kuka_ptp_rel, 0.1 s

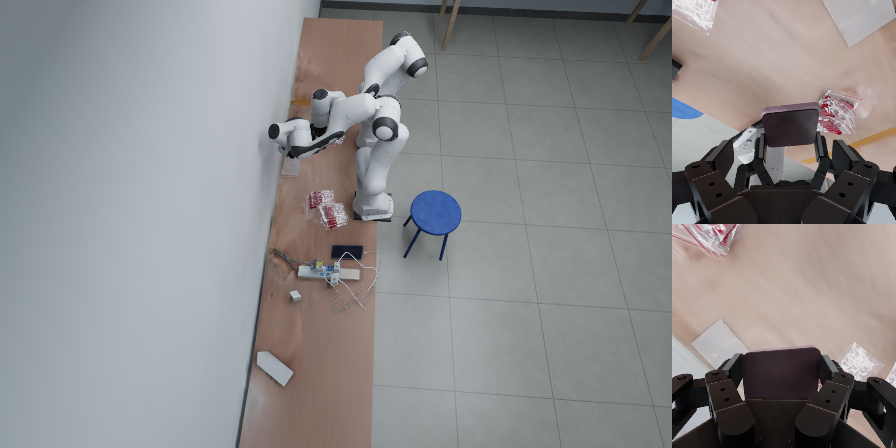R joints 17 -40 21 -164 20 130 107, 269 -16 236, 5 7 -100, -77 64 1, 66. L joints 18 -23 -25 -143 -37 96 -85, 312 48 293, -37 -43 -82, 75 -66 1, 85. Camera 86 1319 1936, 3 -45 -89, -100 -7 0

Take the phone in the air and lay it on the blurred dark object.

R: PTP_REL {A1 -0.04, A2 -0.04, A3 -0.18, A4 -0.16, A5 -0.04, A6 0.06, A7 -0.24}
R: GRIP(45.0)
L: PTP_REL {A1 0.04, A2 0.03, A3 -0.01, A4 0.01, A5 0.14, A6 -0.01, A7 0.22}
